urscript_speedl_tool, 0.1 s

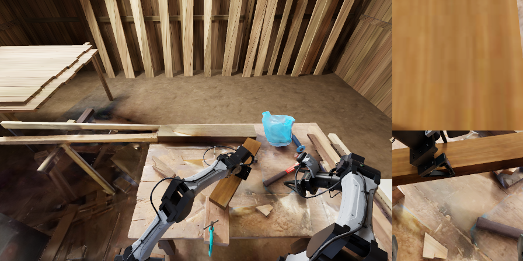R 384 629 363, -54 66 53, 70 0 71, 95. L 213 787 499, 36 81 46, 82 -3 -58, 85. Camera 899, -1 71 71, 100 1 0

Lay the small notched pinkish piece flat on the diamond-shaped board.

speedl(in_tool([0.000, 0.000, 0.000, 0.00, 0.00, 0.00]), a=5) # right
rq_move(8) # right
speedl(in_tool([-0.009, -0.004, 0.018, 0.05, 0.01, 0.01]), a=5) # left
rq_move(143) # left
